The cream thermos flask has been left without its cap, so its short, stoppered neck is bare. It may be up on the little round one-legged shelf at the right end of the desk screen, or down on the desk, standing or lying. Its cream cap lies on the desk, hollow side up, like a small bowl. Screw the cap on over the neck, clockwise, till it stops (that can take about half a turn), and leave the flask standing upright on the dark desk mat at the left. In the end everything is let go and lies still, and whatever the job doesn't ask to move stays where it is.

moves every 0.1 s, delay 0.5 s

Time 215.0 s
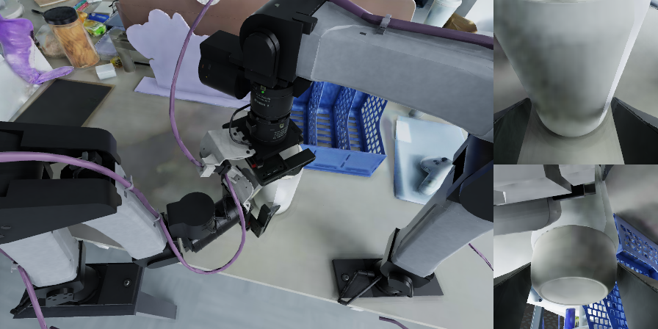C556 R517594315502600500451501587083 L514621311576510564564500423081

R495502498498533501490 L500502501
R494502498498533501490 L500502501
R494501498498533501490 L500501501
R494502499499533501490 L499501502
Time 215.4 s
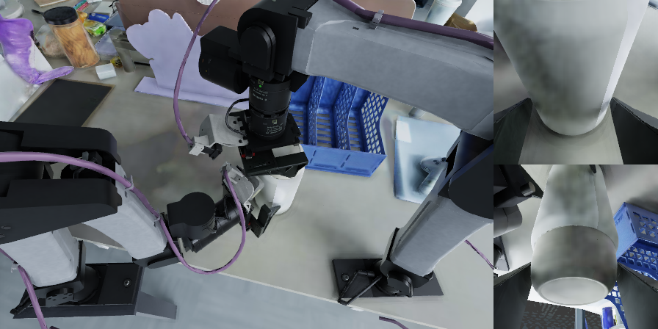C556 R518594315502600500480500598083 L514621311577510563563500423079

R494502499499533501490
R493502499499534501490
R493501500499534502490 L499500502
R492501500500534502490 L499499502
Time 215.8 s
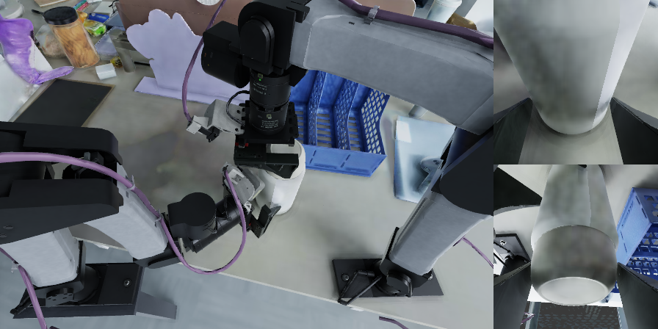C556 R518594315502600500508500600083 L515621311577510563563500423079

R492502500500533502490 L498500502
R492501500500525502490 L498499502
R492502500499517502490 L498500502
R493502500499510502490 L498499502
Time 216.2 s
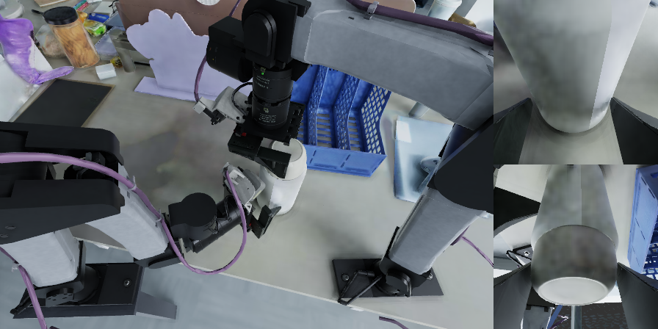C556 R519594315502600499536500593083 L515622311577510563563500422079

R493502501499507502490 L498500502
R493502501499506501490 L498499502
R493502501499506502490 L498499502
R493502501499506502490 L498499502
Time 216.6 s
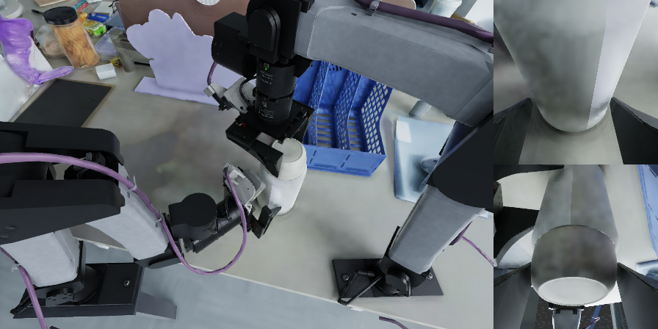C556 R519594315502600500558499582083 L515622311577510563563500422079

R493502500499506501490 L499499502
R493502500499506501490 L499499502
R493502501499505502490 L499499502
R493502501499505502490 L499499502
R493502500499505501490 L498499502
R493502500499505501490 L499499502
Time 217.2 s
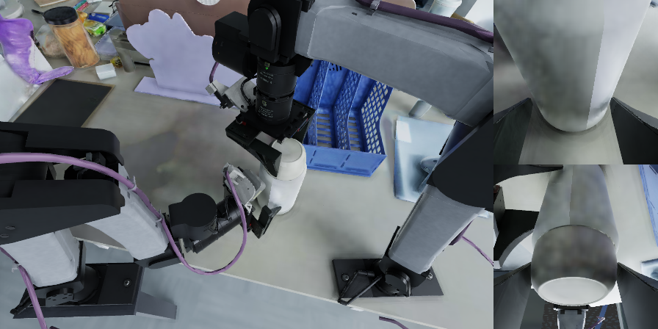C556 R519594315502600500560499580083 L515622311577510563563500423079

R498502501499505501490 L497499501500499500514
R502501501499505502490 L495499499500499500509
R502502501499505501490 L494496496500500500505
R501502499499504501490 L493493492
R500501499500503501490 L496479493501501498500
R500501499500503501490 L498468495502501497500
R500501500500503501490 L500467495503502496500
R500501499500503501490 L503466495503502495500
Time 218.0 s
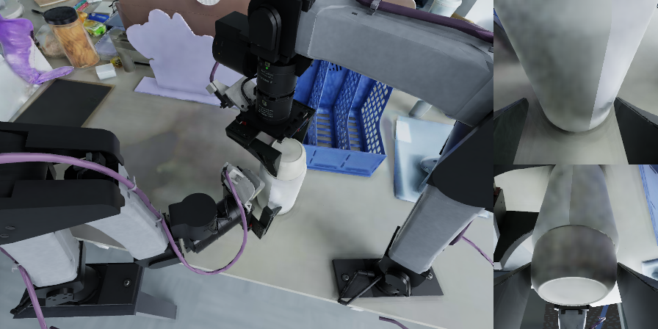C556 R519594315501600499561500579083 L514622311576510564565500424087

R500501499500503501490 L505470496502502495500
R500501499500503500490 L507469496502503494500
R500501499500503500490 L509468496503503494500
R500501499500503500490 L509469496503503494500
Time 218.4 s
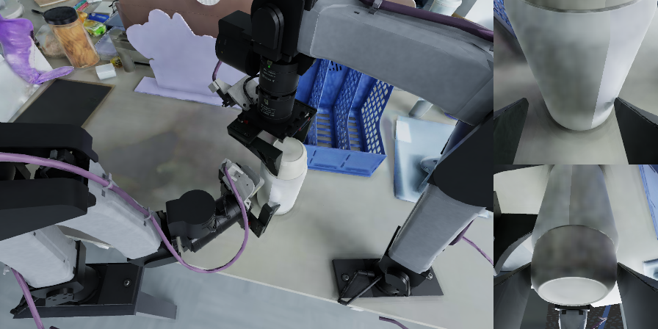C556 R519594316501600499562500579083 L513618311575511565566502425087

R498501498500503500490 L510474498502503494500
R497501497500503500490 L511478500502502494500
R497501497500503501490 L510481499502502494500
R496501496500503501490 L509485500501502496500
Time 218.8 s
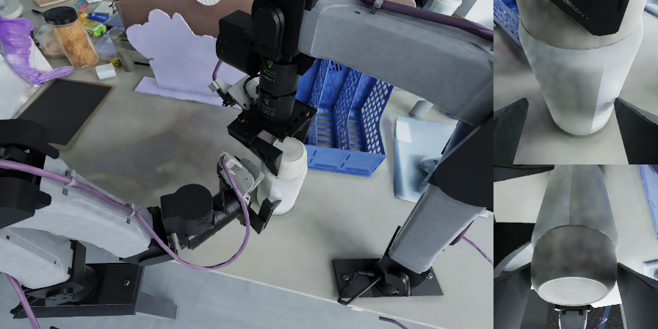C556 R519594316501600499562500579083 L513614311575511566566502425087

R495501495500503500490 L509488501501502497500
R494501494500503500490 L509488502501502496500
R493501494500503501490 L508490502501502497500
R494501495500503501490 L505494501
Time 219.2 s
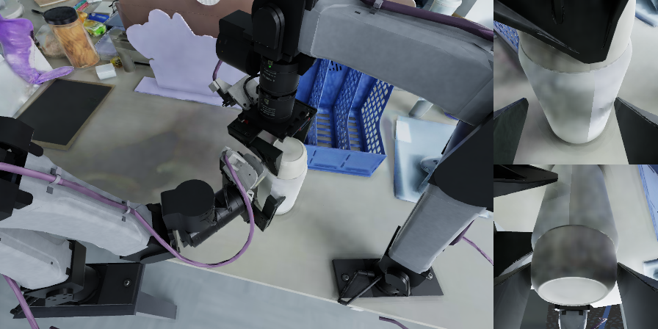C556 R519594316501600499562500579083 L515609312575508565565502424087

R495501495499503501490 L504495501
R495501495 L503496501
R494501495 L503496501
R494501495 L503496501
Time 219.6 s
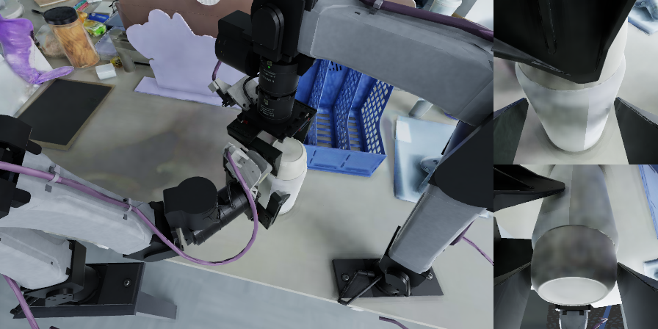C556 R519594316501600499562500578083 L517607312576507565565501424087

R495502495 L503496501
R495502495 L503496501
R495501495 L503496501
R495501495 L503496501
R494502495 L502497501
R494501495 L502496501
R494501495 L502497501
R495501495 L502497501
R494501495 L502497501500501499483
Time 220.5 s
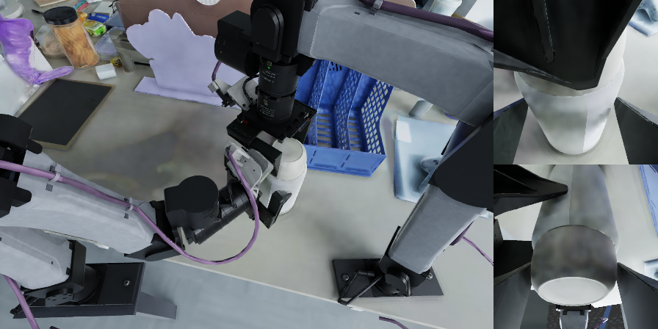C556 R519594315501600500562500578083 L517607312576506565565501424087

R494501495 L502497501500501499483
R494501495 L502496501500501499483
R494501495 L502497501
R494501495 L502496501
R495501495499510501490 L502496501
R495501496499518501490 L502496501
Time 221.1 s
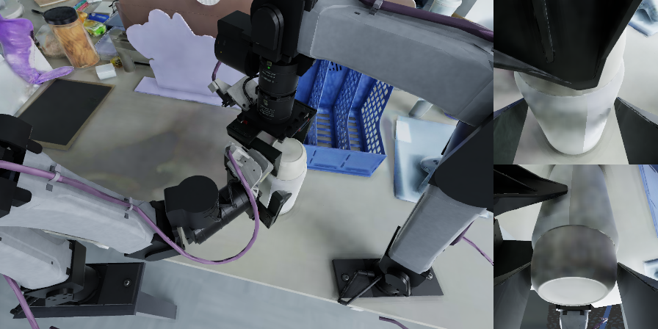C556 R519594316501600500562500578083 L517607312576506565565501424087

R495501496499524501490 L502496501
R495502495499528502490 L502496501
R495502495498529502490 L502496501
R495501495498531502490 L502496500
R494501495498532502490 L501497500
R494501494498532503490 L501497500
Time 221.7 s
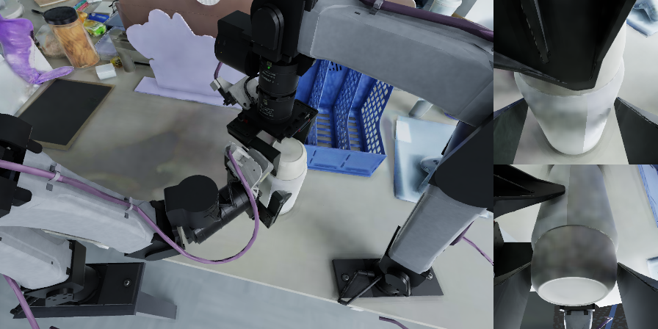C556 R519594316502600501567498574083 L517607312576506564564501424087

R494501494498532503490 L501497500
R494501494498533503490 L501497500
R494501494498532503490 L501497500
R494501494498532503490 L500497500
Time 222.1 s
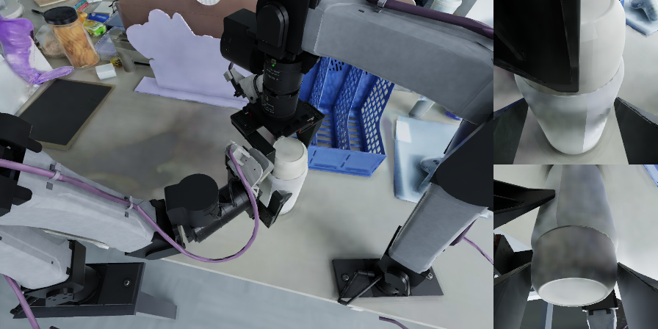C556 R520594316502600501582498557083 L518607312577506564564501423087

R493501494498525503490 L500497500
R493501494498517502490 L500497501
R493501494498511502490 L500497500
R493501494497508503490 L500497500
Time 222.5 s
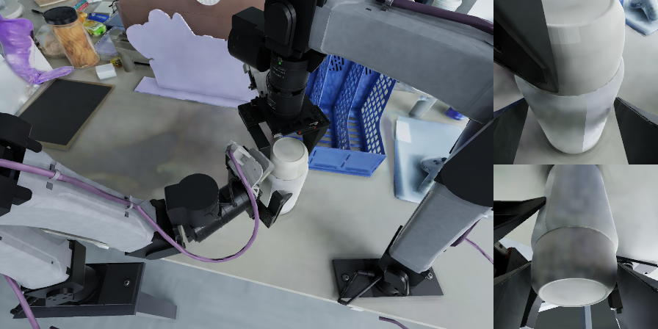C556 R520595316502600501593497536083 L518607312577507563563501423087

R493501494497507503490 L500497501
R493501494497507503490 L500497500
R493501494497507503490 L500497500
R493501494497507503490 L500497501
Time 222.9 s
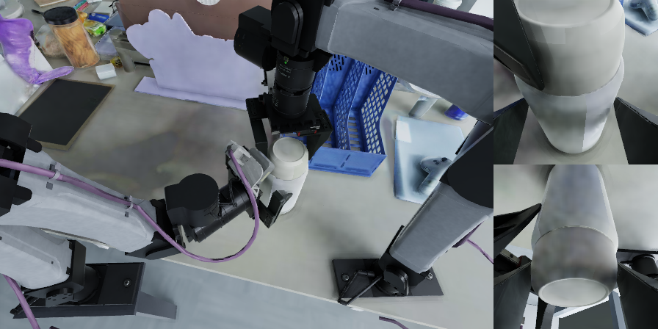C556 R521595316502600502599497516083 L518607312577507563563501423087

R493501494497507503490 L500497501
R493501494497507503490 L500497500
R493501494497507503490 L500497500
R493501494497507503490 L500497501
R493501494497507503490 L500497501
R493501494497506503490 L500497500
R493501494497506503490 L500497500
R493501494497506503490 L500497500
R493501494497506503490 L500497500
R493501494497506503490 L500497501
R493501494497514503490 L500497501
R493501494497522503490 L500497500
R493501494498529503490 L500497500
R494501494498533503490 L500497500
R493501494497535503490 L500497501
R493501494497537503490 L499497501
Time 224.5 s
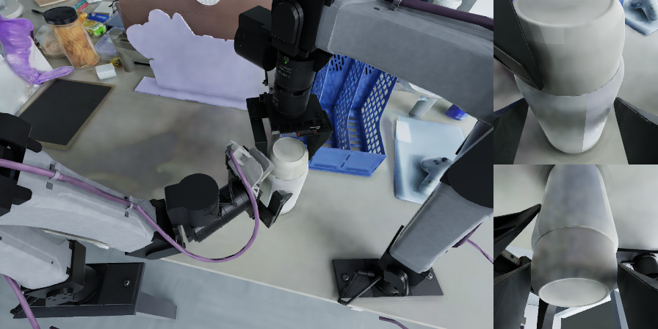C556 R521595316502600502599497515083 L518607312577507563563501423087

R492501495497529503490 L499497502
R491500495497522503490 L498497502
R490500495497517504490 L498497502
R490500496497514504490 L498497502
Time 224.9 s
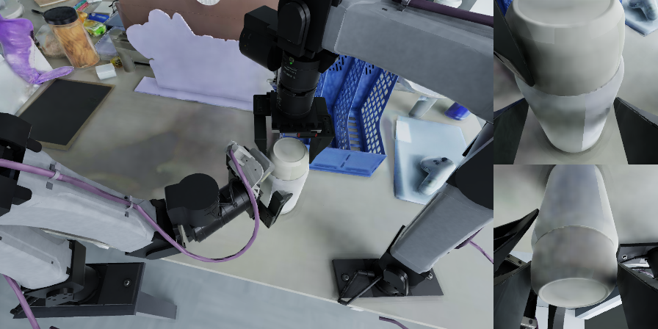C556 R521595316503600503600497496083 L518607312578507563563501422086

R490501496497512504490 L498497502
R490500496497511504490 L498497502
R490500495497511504490 L498497502
R490500496497511504490 L498497502
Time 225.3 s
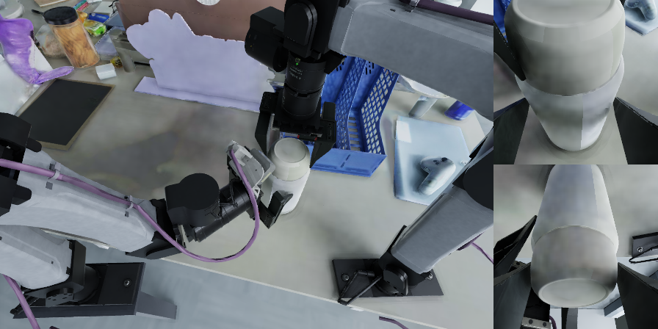C556 R522595316503600502598497479083 L518607312578507562562501422086

R490500496497511504490 L498497502
R490500496497511504490 L498497502
R490500496497511504490 L498497502
R490500496497511504490 L498497502
R490500496497511504490 L498497502
R491500495497516504490 L498497502
R491500495497521504490 L498497502
R491501495497525504490 L498497502
R491501495497527504490 L498497502
R490500495497522504490 L498497502501497498487
R489501495497517505490 L497498503501497499488
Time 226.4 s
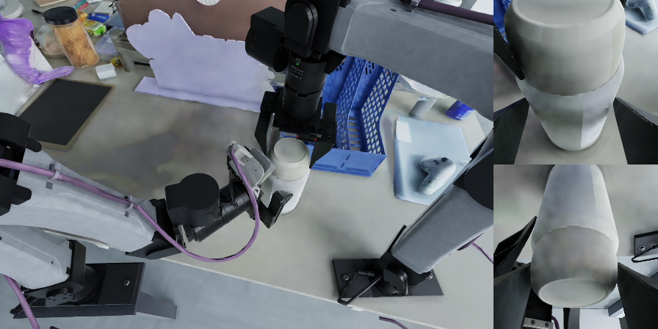C556 R522595316504600502597497477083 L518607312578507562562501422085

R488501495496514505490 L497498503501497499488
R488501495496512505490 L497498503500497499490
R488500494496510505490 L497498503500497499490
R488501494496508505490 L498498502
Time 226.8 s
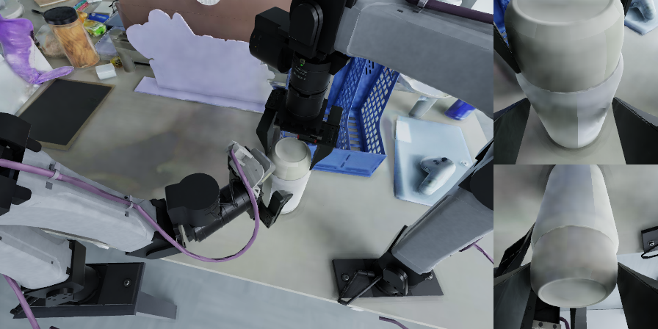C556 R522595316504600503594497466083 L518607311578507562562501421083

R488501494496508505490 L498498503
R488501494496508505490 L498498503
R487501494496508505490 L498498503
R487501494496508505490 L498498503
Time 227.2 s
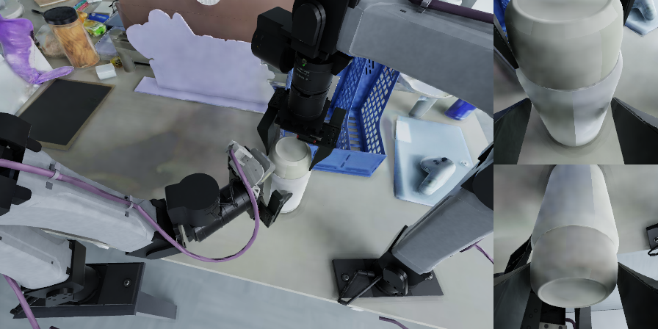C556 R523595316505600503591497458082 L518607311578507562562501422081

R488500493496508505490 L498498503
R488500494496508505490 L498498502
R488501494496508505490 L498498502
R496501498496506505490 L496498501501497499514
R505501502496504505490 L495498500501497499508
R504500502496503505490 L492498498501498499506
R503500500498501503490 L490503493
R502499499499499502514 L487503490
R502499499500499501506 L485504487
R502498499500499501505 L483506486
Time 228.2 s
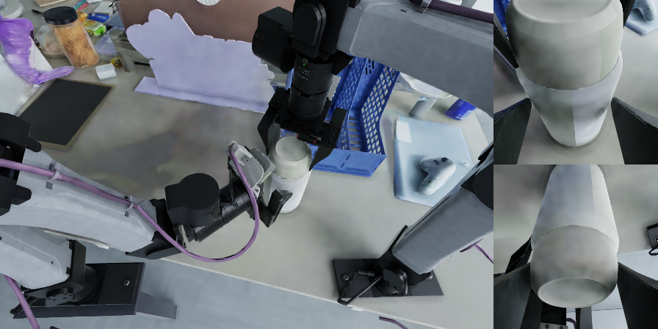C556 R523595316504600502590498456082 L518606312578506563563501422084

R503496501 L483510485
R504488503 L483511483499501503500
R504480503503499501500 L483512481499502504500
R508470507507500502500 L485508481498504504500
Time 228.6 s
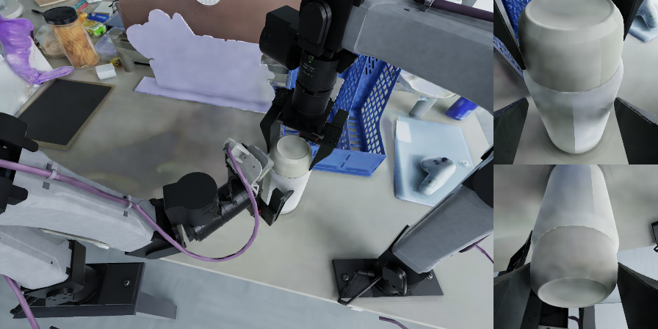C556 R523595316500600499589499454084 L518604312577504564564500423087

R512464511510502504500 L485506482498505505500
R524465515514505505500 L489502484498506505500
R535465519518508506500 L493500485498507505500
R535471517517507504500 L496503487498506505500
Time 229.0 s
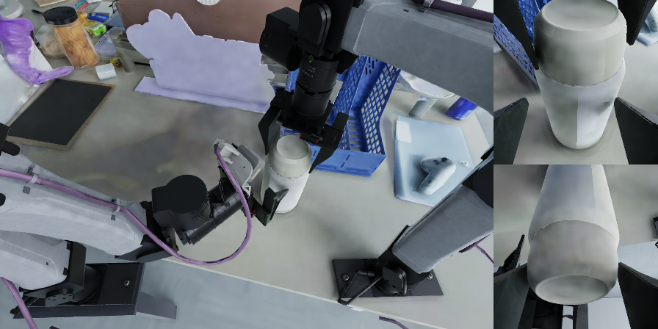C556 R522594315499600497589499454087 L514602312575502566566499425087

R538476516517507502500 L501497488498507503500
R540481518517508501500 L504492489498508502500
R539484516515508499500 L504491490498508501500
R541482515516508499500 L504489491498508501500
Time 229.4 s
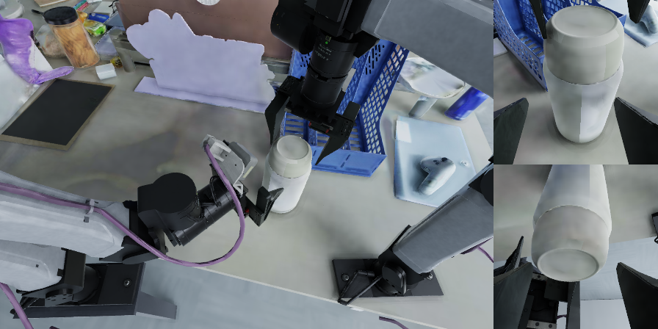C556 R525587317495600502587506451087 L511599310575503566566500425087

R543481516517508500500 L503491491498508502500
R540484514515508499500 L503492491498508501500
R540482512515507499500 L505493492498508501500
R538483512514507500500 L507498493498507502500
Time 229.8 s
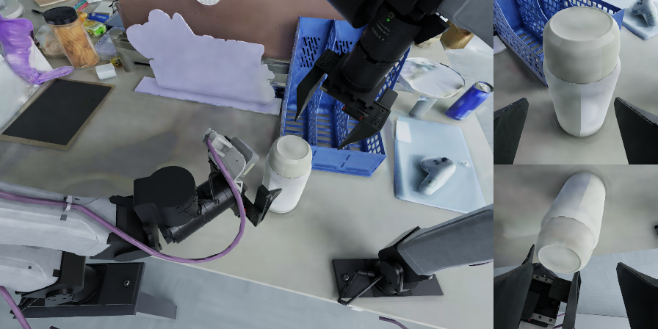C556 R535579321488598517580520444087 L511596309576507565565501424087

R536484511513507500500 L507500493498507502500
R530485507512505500500 L506503493498506501500
R525487506510504500500 L505507493498506502500
R522489505508503500500 L505510493498505502500
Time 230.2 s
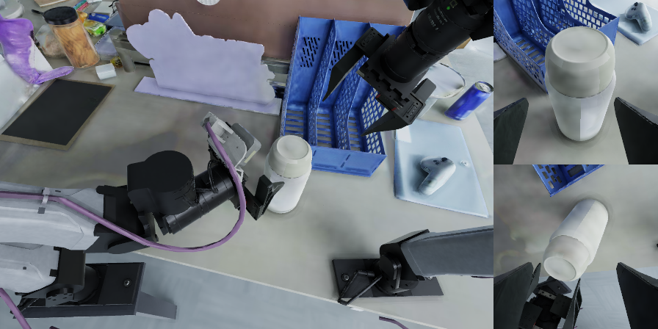C556 R546573326486593533573532439087 L511591310578508562563501422087

R519491504507502500500 L505511493498505503500
R516492503507502499500 L505514493498505503500
R514492501506502499500 L505514493498505503500
R513492501506502499500 L504515493498505504500
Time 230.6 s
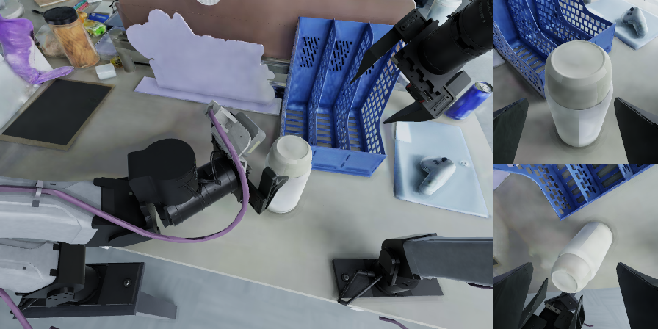C556 R555569330488588545566541437087 L513588311579508561561501421087

R512494501505501498500 L504513492498505503500
R509496500504501498500 L506513494498505503500
R507497499503500497500 L508514495498504503500
R506497499502501497500 L508514495498504503500
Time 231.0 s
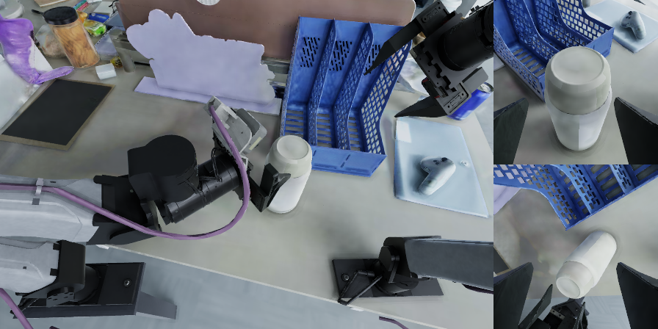C556 R561566332488585552562547438087 L514587311579507561561500421087

R507497499502501497500 L506513494498505503500
R507496499502501497500 L504512493498505502500
R506496499502501497500 L504512492498505502500
R506496500503501497500 L504513491498504502500
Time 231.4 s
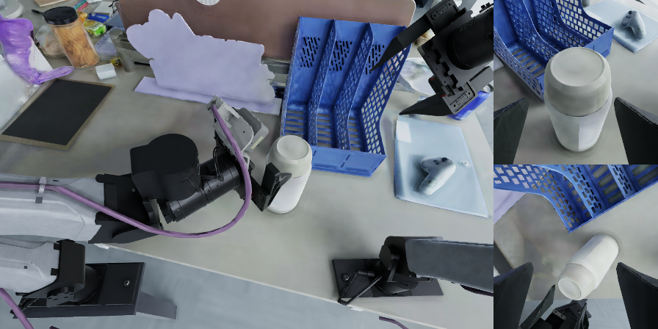C556 R562565332487583554561549438087 L514587312579507560561500420087

R507496500503501497500 L504513492498504502500
R507497499502501497500 L503512492498504502500
R507497499502501497500 L503512491498504503500
R507496499502501497500 L503512491499504503500
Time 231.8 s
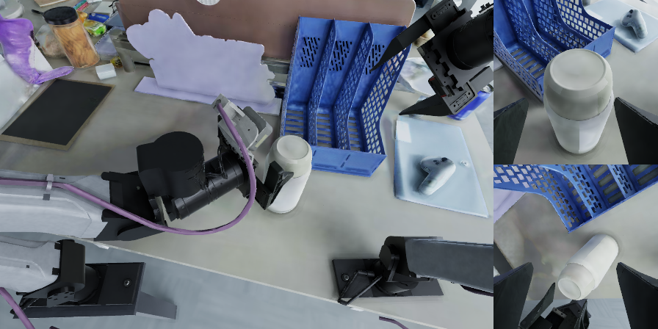C556 R562565332487583554561550438087 L515588313579508561561501421087

R506496499502501497500 L503512491499504503500
R506496500503501497500 L502513491498504503500
R507496500503501497500 L502513491498504503500
R507497499502501497500 L502513491498504503500
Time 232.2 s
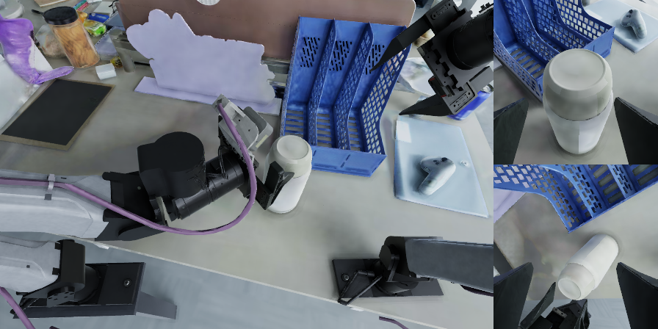C556 R562565332487583554561550438087 L515588313579508560561500420087

R507497499502501497500 L502513491498504503500
R507496500502501497500 L502513491498504503500
R506497500502501497500 L502513491498504503500
R506496499503501497500 L502513492499504503500
R507496499503501497500 L501512493499504503500
R507497499502501497500 L500512495499503503500
R507497499502501497500 L500511495499502502500
R507496500503501497500 L499511496
R506496499503501497500 L499511496
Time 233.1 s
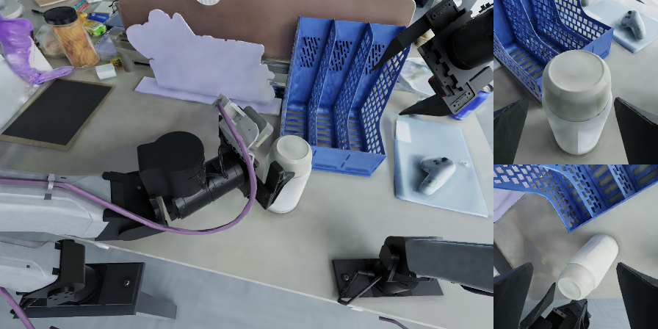C556 R562565332487583554561550438087 L516588312580508560560500420087

R506497499502501497500 L499511497
R507497499502501497500 L498511497
R507496500502501497500 L498510497
R507496499503501497500 L498510496
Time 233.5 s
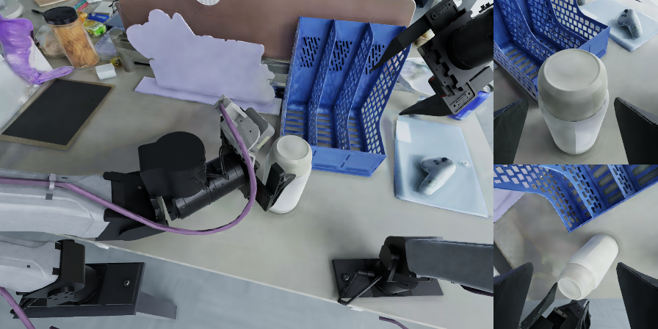C556 R562565332487583554561550438087 L516588312581508558559500419087

R506496499502501497500 L499510496
R506497499502501497500 L502510499
R507496500503501497500 L505510501
R507496500502501497500 L510509503
R507497499502501497500 L513503505
R506496499502501497500 L514498508
R506496499502501497500 L514496509
R507496500503501497500 L512497510
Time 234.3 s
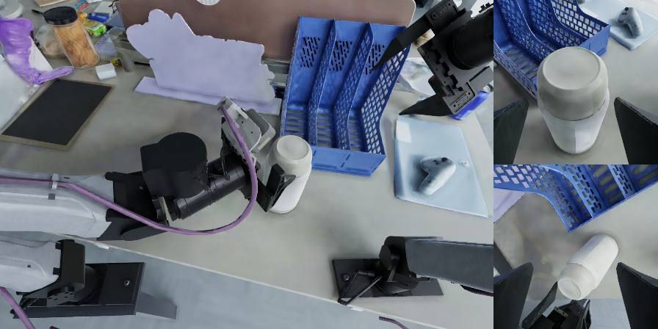C556 R562565332487583554561550438087 L517590312581509558559500419087

R507496500503501497500 L511498508
R507497499502501497500 L509497507
R506497499502501497500 L509497506
R506496499502501497500 L510497506
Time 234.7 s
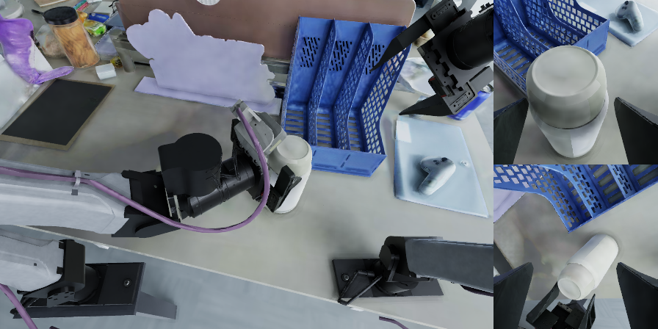C556 R562565332487583554561550438087 L520592313581511557558501418087

R507496499502501497500 L508498504
R507496500503501497500 L507498503
R507496500503501497500 L507498503
R506496499502501497500 L506498503
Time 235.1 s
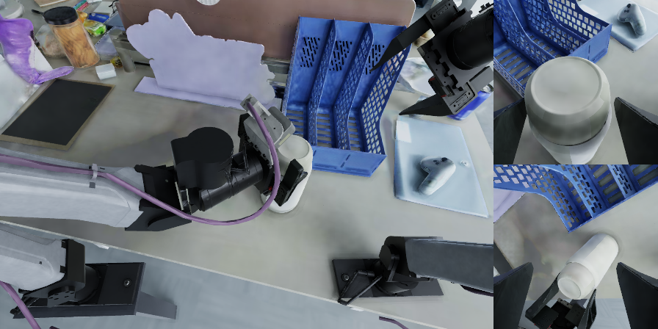C556 R562565332487583554561549438087 L523592316581511558558501419087

R506497499502501497500 L505498501
R507496500502501498500 L504498500
R507496500502501498500 L503498500
R506496499502501497500 L503498500
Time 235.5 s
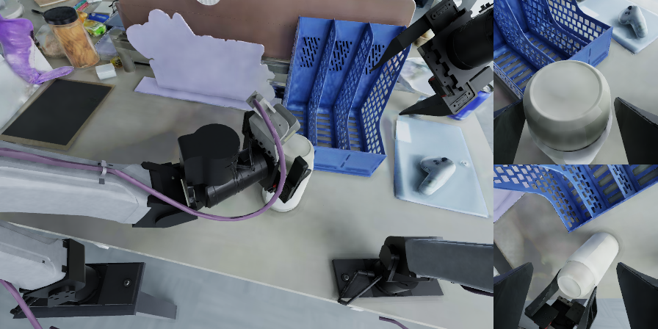C556 R562565332487583554561549438087 L525592317581511558559501419087

R506497499503501497500 L503498500
R507497500503501497500 L503498500
R507497500502501497500 L503498500
R507497499502501497500 L503498500
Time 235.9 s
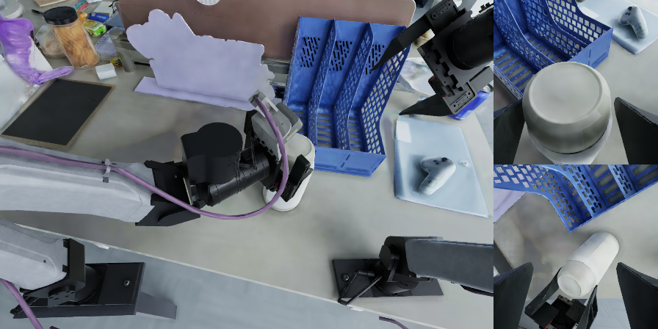C556 R562565332487583554561550438087 L526592318581511558558500419087

R506497499502501497500 L502498500
R506497499502501497500 L501498500
R507497500502501497500 L501498499
R507497500502501497500 L501498499
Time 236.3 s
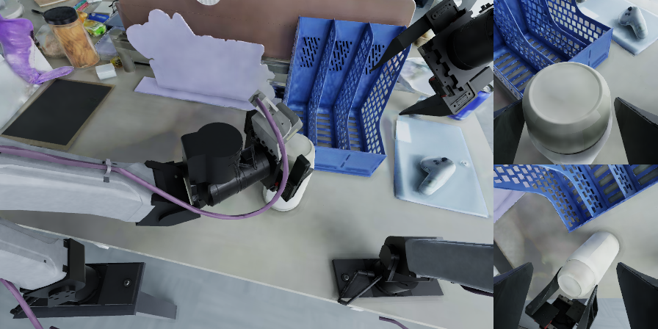C556 R562565332487583554561550438087 L526592318581511558558500419087

R507497499502501497500 L501498499
R506497499502501497500 L501498499
R506497500502501497500 L501498499
R507497499502501497500 L501498500
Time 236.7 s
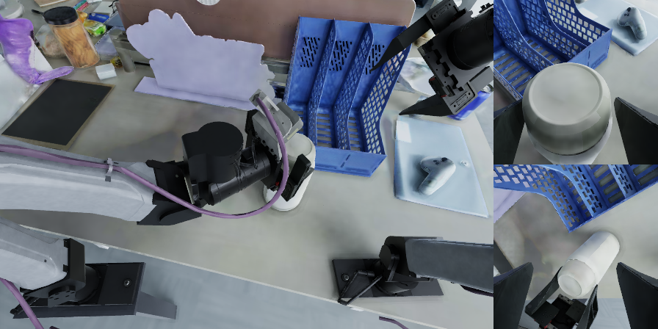C556 R562565332487583554561550439087 L526592318581511557558500418087

R507497500502501497500
R507497500502501497500
R506496499502501497500
R506497499502501497500
R507497500502501497500
R507497500502501497500
R507497499502501497500
R506497499502501497500 L500500500500500500460
R506496500502501497500 L500500500500500500460
R507497500502501497500 L500501499500500501460
R507496500502501497500 L500501499500500501460
R507497499502501497500 L500501500500500501460
R506496500502501497500
R506496500502501497500
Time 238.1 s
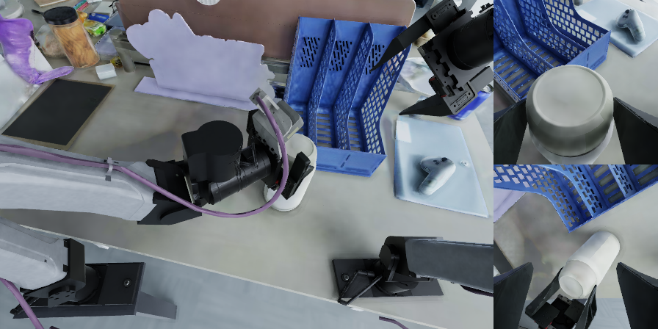C556 R562565332487583554561550439087 L527591318581510557557500418082

R507496500502501497500
R507497500502501497500
R507497500502501497500
R506497500502501497500
R506496499502501497500
R507497500502501497500
R507497500502501497500
R507497500502501497500
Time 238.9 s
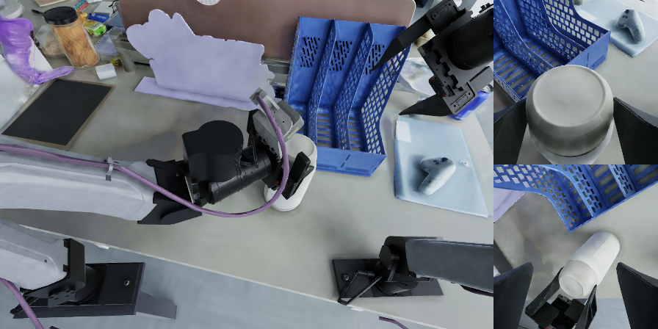C556 R562565332487583554561550439087 L527591318581510557557500418082

R506497499502501497500
R506497499502501497500
R507497500502501497500
R507497500502501497500 L499490499
R507497500502501497500 L499480499
R506497499502501497500 L498470499
R506497499502501497500 L497461499502500497490
R507497500502501497500 L498452500503499494490
R507497500502501497500 L499442500504499492490
R507497499502501497500 L500433501504499490490
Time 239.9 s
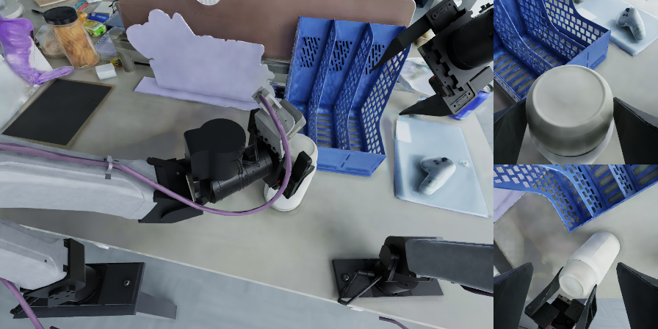C556 R562565332487583554561550439087 L527591318581511557557500418082

R506497500502501497500 L501424502505499487490
R506497500502501497500 L501428502506499485490
R507496500502501497500 L500438501506499485490
R507497500502501497500 L498451500505499488490
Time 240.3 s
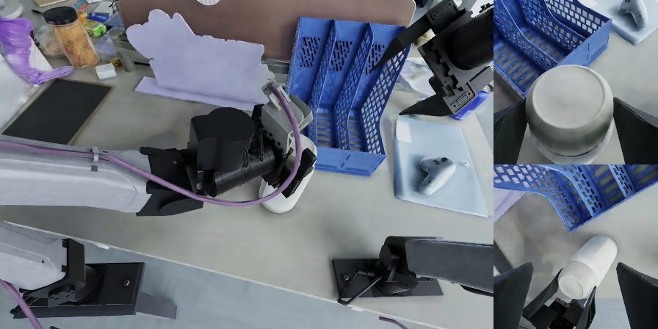C556 R562565332487583554561550439087 L526591317580521556557503418082

R507496500502501497500 L497458500504499489490
R506497500502501497500 L497458500504499489490
R506496500502501497500 L498457500505499489490
R507497499502501497500 L498456500505499489490
